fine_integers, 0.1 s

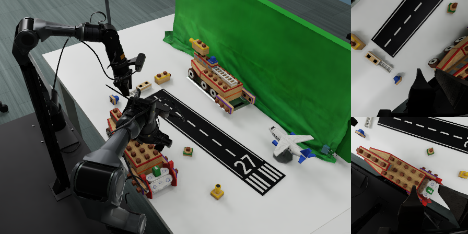R 180 -131 168, 23 26 -94, 51 -85 -11, 56. L 258 175 145, 11 -18 -98, -64 -76 7, 38. Camera -192 -832 994, 41 62 -67, 84 -55 0
18045,-13133,16835,-28177,-7472,-4377,5648,25813,17517,14472,28198,-10192,2515,3800

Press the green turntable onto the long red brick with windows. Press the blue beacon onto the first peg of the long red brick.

25004,-14069,14195,-27648,-10560,-4855,5539,26462,24353,10530,30471,-4334,1376,4690
